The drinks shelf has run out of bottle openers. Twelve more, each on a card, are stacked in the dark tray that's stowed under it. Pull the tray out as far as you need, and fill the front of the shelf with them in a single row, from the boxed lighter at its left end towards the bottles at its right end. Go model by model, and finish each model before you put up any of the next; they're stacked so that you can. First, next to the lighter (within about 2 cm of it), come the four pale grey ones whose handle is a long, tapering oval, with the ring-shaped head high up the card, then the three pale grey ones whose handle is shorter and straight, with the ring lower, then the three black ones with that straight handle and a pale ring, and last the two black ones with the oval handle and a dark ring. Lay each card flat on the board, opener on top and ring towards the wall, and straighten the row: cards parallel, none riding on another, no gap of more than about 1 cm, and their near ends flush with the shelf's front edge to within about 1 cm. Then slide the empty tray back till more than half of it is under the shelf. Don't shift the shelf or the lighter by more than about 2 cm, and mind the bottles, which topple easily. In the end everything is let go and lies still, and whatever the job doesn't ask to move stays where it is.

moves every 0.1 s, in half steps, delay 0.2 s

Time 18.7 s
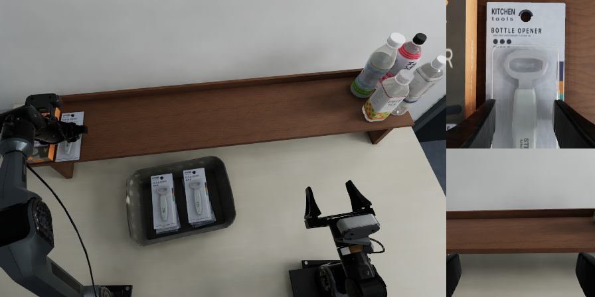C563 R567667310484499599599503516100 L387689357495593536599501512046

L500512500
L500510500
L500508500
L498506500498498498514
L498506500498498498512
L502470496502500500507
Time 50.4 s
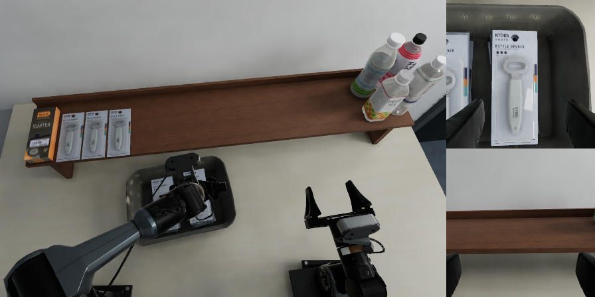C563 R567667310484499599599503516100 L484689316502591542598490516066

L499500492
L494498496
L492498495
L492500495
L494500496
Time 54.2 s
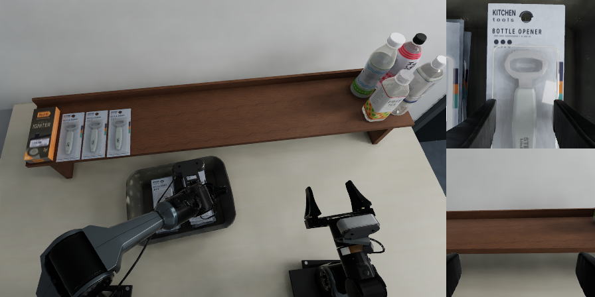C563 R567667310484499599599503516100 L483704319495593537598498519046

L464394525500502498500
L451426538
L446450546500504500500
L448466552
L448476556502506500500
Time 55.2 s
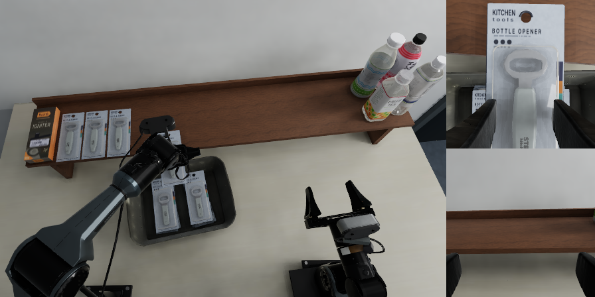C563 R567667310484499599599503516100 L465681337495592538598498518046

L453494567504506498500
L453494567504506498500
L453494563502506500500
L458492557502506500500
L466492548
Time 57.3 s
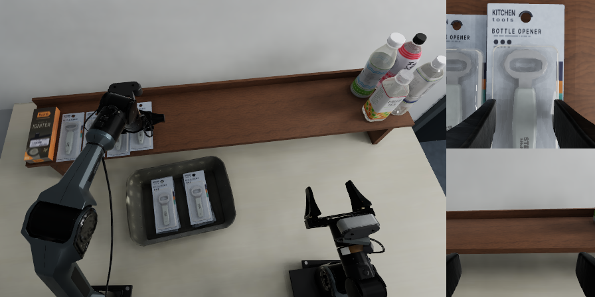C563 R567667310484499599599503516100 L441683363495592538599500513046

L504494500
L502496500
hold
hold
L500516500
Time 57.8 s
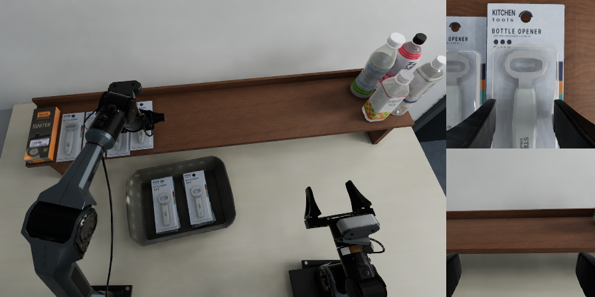C563 R567667310484499599599503516100 L441683363496592538599500512046

L500534502498500500500
L500544502
L500546502496500502500
L500536502
L498522502
L498514502
L498510502
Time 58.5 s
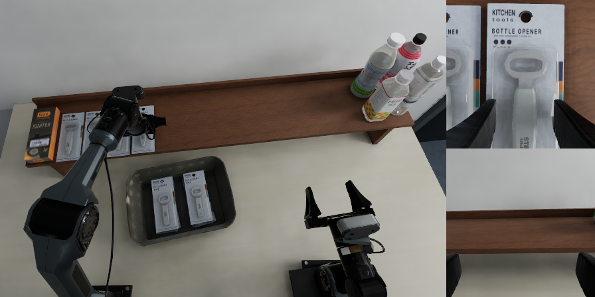C563 R567667310484499599599503516100 L442688363496593536599500512046

L500510502
L500510502
L500510502
L498508500
L498504500500498500514
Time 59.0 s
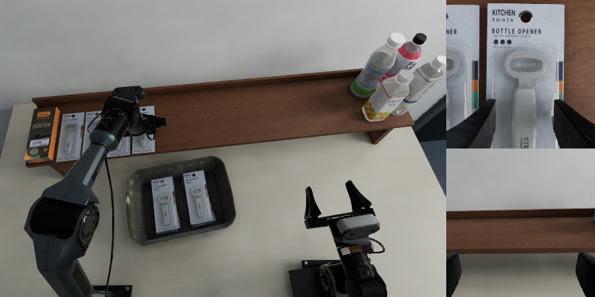C563 R567667310484499599599503516100 L442689363496593536599500511046

L498502500500500500513
L500468496504500498507
L501434492506500498500
L511428465508500497509
L521434439510498497509
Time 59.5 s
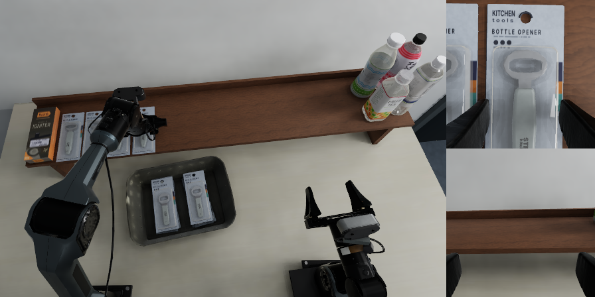C563 R567667310484499599599503516100 L442689363496593537599500512058

L525456434508498497505
L530480428504498496500
L528494426504498496500
L528500420504498496500
L520496445
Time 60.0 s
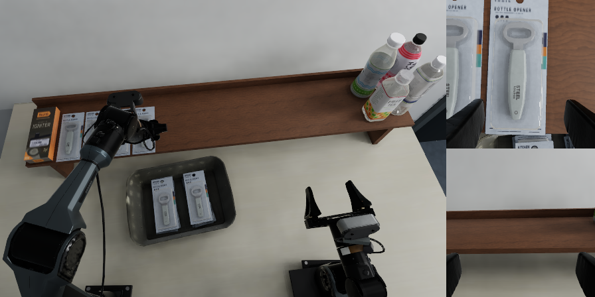C563 R567667310484499599599503516100 L445680352497591541599497513066

L522500446504498496500
L523506438504498496500
L528512424504498494500
L520506447504500496500
L520508449504498496500
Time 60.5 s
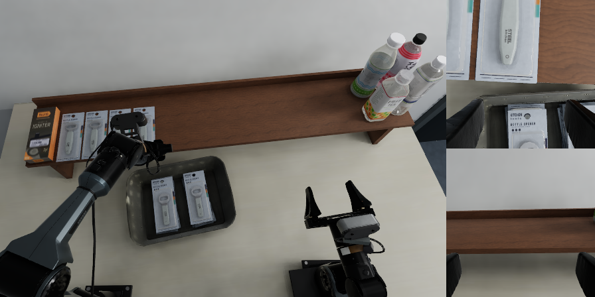C563 R567667310484499599599503516100 L449682338498591542599495515066

L523514442504498496500
L526520426504498494500
L518514447
L518512447504498496500
L520514445
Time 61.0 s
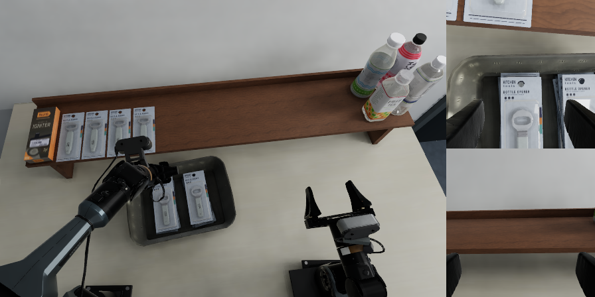C563 R567667310484499599599503516100 L454686324500590543598492516066

L521516441504498496500
L518514449
L513506467
L510504475
L508504477502498498500
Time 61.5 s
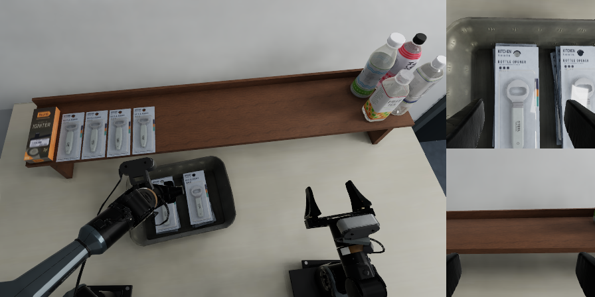C563 R567667310484499599599503516100 L457690314501590544598491517066

L508504477
L508502479
L507500483
L505502482
L503502482502500500500
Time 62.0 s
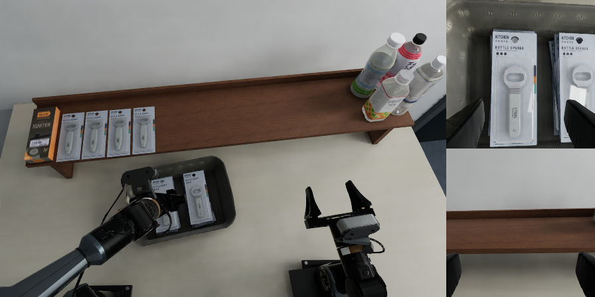C563 R567667310484499599599503516100 L459691309501589545598489519066

L501502482
L501500488
L500498494
L500496496
L498496498
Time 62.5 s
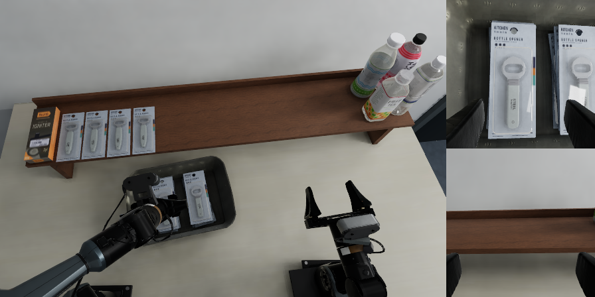C563 R567667310484499599599503516100 L460692306501589545598489519066

L498496498
L498496498
L498498498
hold
hold
hold
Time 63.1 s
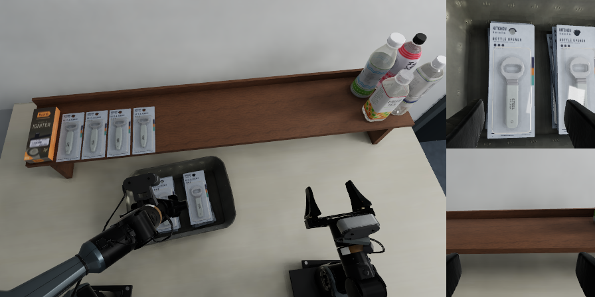C563 R567667310484499599599503516100 L460692306502589546598489518066

hold
L493526512496498504500
L488552525491498507500
L492550525492498505500
L494560530492500505500
L498568532491502507500
L500556526494502506500
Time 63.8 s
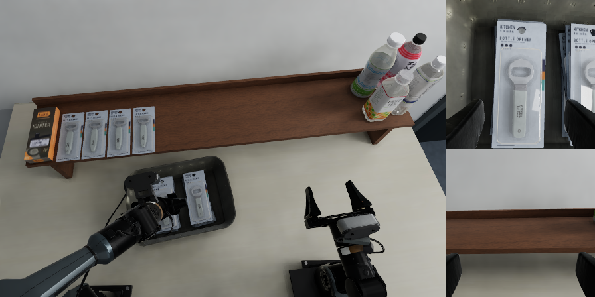C563 R567667310484499599599503516100 L458698308498590543597492521066

L499556516494502506500
L499558510492502505500
L500556506492500505500
L502548504492500503500
L502530502
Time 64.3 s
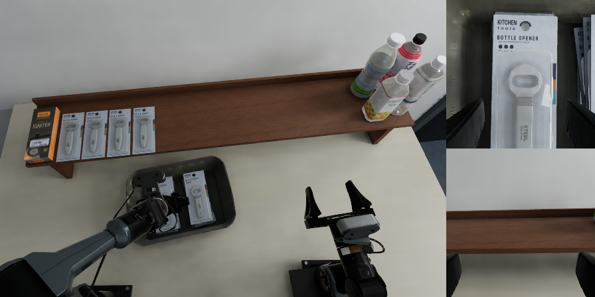C563 R567667310484499599599503516100 L458709312494592538598499520066

L502518502
L500510502
L500508504
L500508502
L500508502
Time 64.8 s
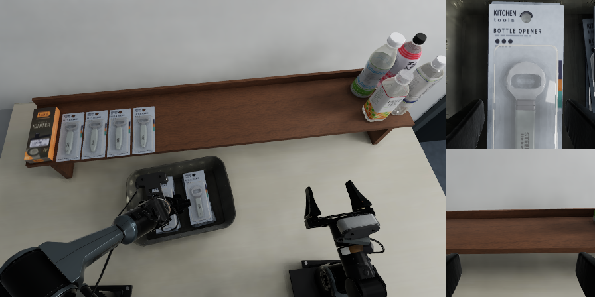C563 R567667310484499599599503516100 L458713312493593535598501519066

L500506502
L500504502
hold
hold
L500500500500500500472
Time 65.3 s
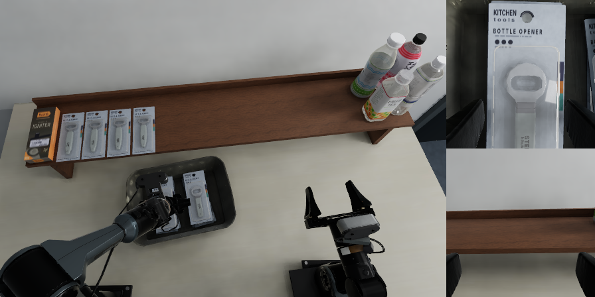C563 R567667310484499599599503516100 L458714312493593535598500520066

L500500500500500500472
L500472498504498498486
L498440498506498494494
L498398498508498495494
L500368498506498494494
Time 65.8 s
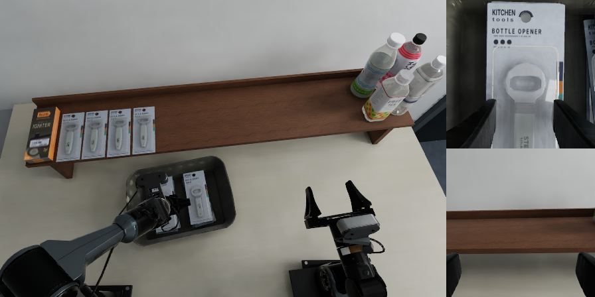C563 R567667310484499599599503516100 L458713312493593536598499520046

L502354506506500494504
L501352508504502494500
L500388532
L500422554500504500500
L503446570
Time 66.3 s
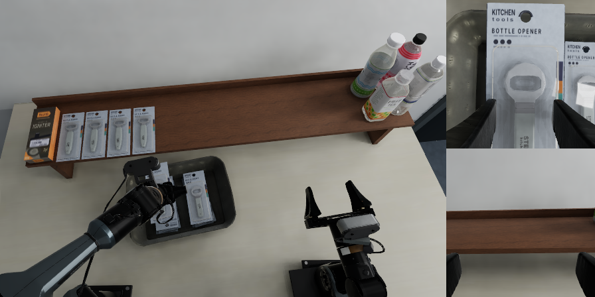C563 R567667310484499599599503516100 L458688314496591540598495521046

L504470577498506502500
L506486581498506502500
L506494583498506500500
L505496561
L505494563500506500500
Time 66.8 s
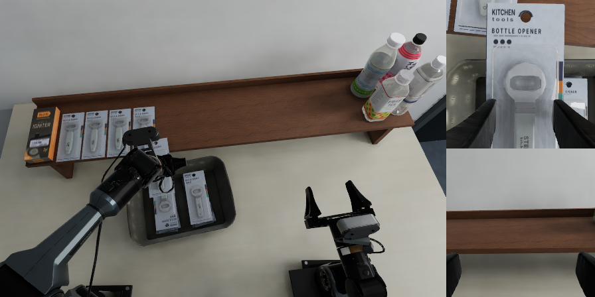C563 R567667310484499599599503516100 L458681330496592540598496519046

L507494571
L508494583500506500500
L506494559
L506492557498506500500
L506490559
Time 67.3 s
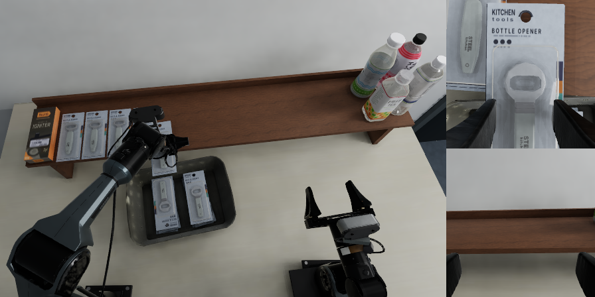C563 R567667310484499599599503516100 L458682345496592539599497517046

L507490561
L504492552500504500500
L505490539
L506488531
L506488527
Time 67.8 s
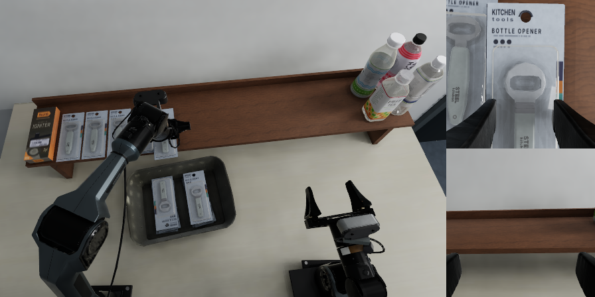C563 R567667310484499599599503516100 L459683357496592538599498515046

L504488522
L505488518500504498500
L505488516
L505486516
L505486516
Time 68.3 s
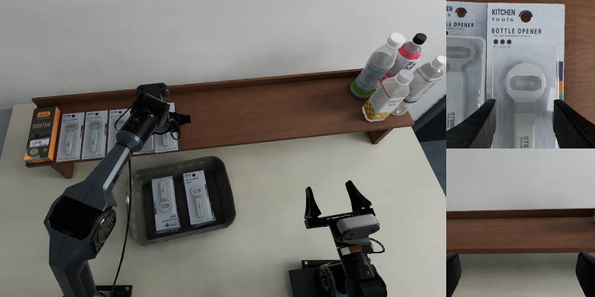C563 R567667310484499599599503516100 L459684363495592538599499514046

L505486512
L506486506
L506488500
L506486500
L506486500
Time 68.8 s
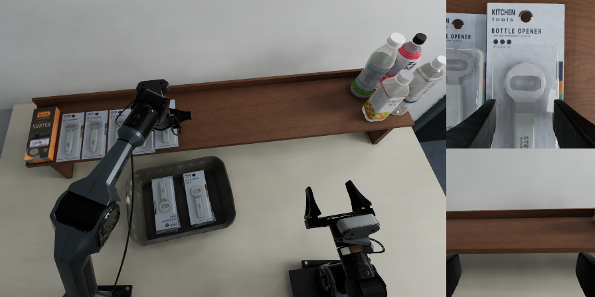C563 R567667310484499599599503516100 L459684365495592538599499513046

L504486498
L504488498
L502490498
L502492500
L500492500
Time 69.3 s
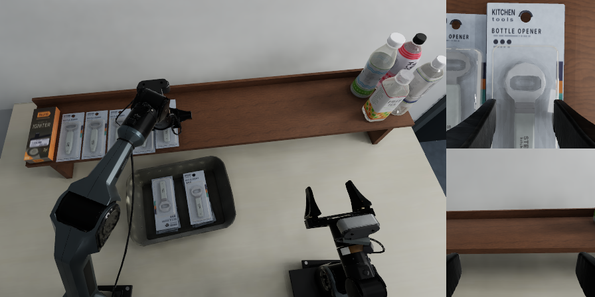C563 R567667310484499599599503516100 L459683365496593538599499513046

L500492500
L500494500
L500496500
hold
hold
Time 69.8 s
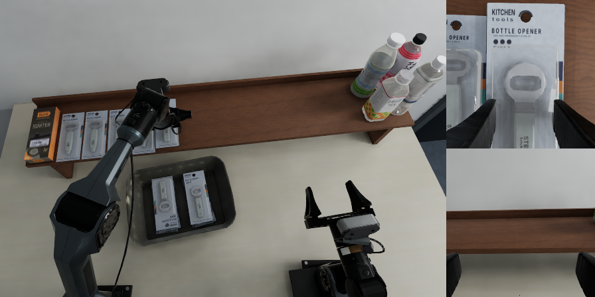C563 R567667310484499599599503516100 L460683365497592538599498513046

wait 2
L500520502498500502500
L500540502
L500550502496502504500
L500554504496500504500
L498540504
L498528504
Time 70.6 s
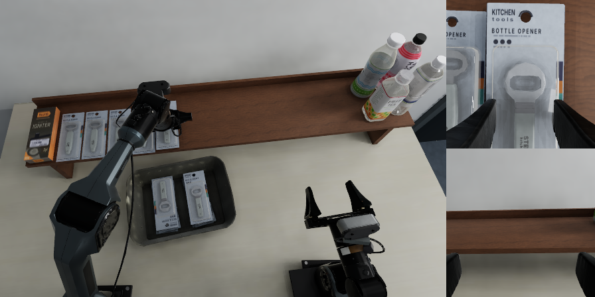C563 R567667310484499599599503516100 L460686365497593537599499512046

L496520504
L496518504
L496518504
L496518504
L498516502
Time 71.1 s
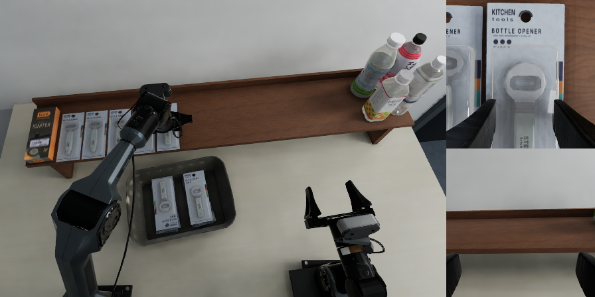C563 R567667310484499599599503516100 L460688365497593537599499512046

L498510502
L500504500500500500514
L500506500500500500513
L500470496502500498507
L503436492504500498500
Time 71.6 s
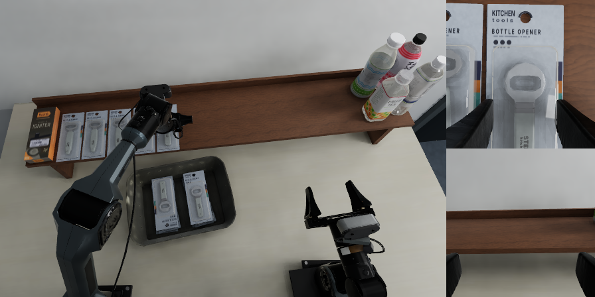C563 R567667310484499599599503516100 L459690366496593537599500512054

L515428467506500496509
L526430444510500495509
L533450438508500495505
L537474431506500496500
L540490427504498496500
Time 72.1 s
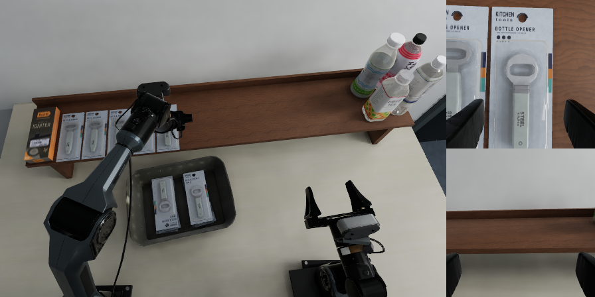C563 R567667310484499599599503516100 L461681361497592540599498513066

L540498421504496496500
L542502421504496494500
L540506423506496494500
L540510423506496494500
L528504448504498494500
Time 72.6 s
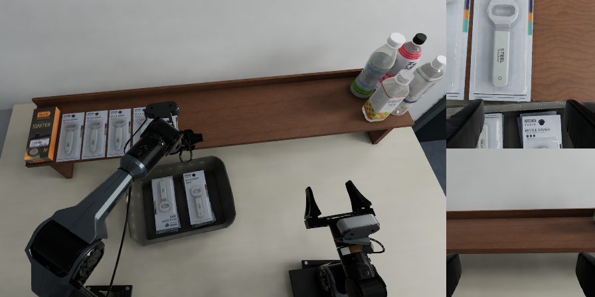C563 R567667310484499599599503516100 L469681345497591542599496515066

L528508448504498494500
L529512442504498496500
L536520429504496496500
L526510448504498496500
L526512450504498494500
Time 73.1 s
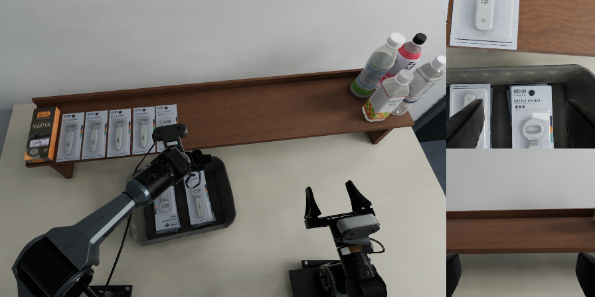C563 R567667310484499599599503516100 L475685333498590544598494516066

L526512448504498494500
L528514444504498496500
L526514450
L517506467
L512502473502498496500
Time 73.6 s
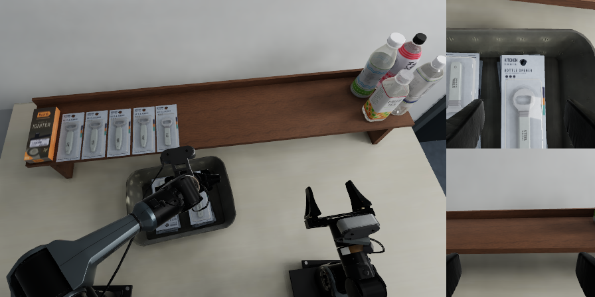C563 R567667310484499599599503516100 L480690321499589545598492518066

L510502475
L510502475
L510500477
L508500481
L508500481
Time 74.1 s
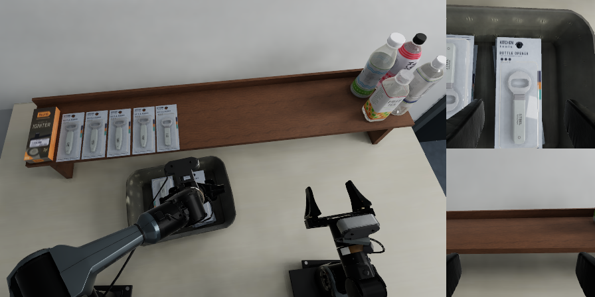C563 R567667310484499599599503516100 L483692316499589546598491519066

L507500483
L507498483502498498500
L505496486
L501496492
L498494496
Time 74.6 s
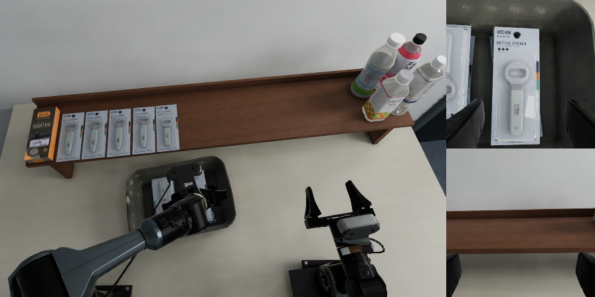C563 R567667310484499599599503516100 L484693313499588547598491519066

L500494496
L500492496
L500492496
L498494496
L498496498
hold
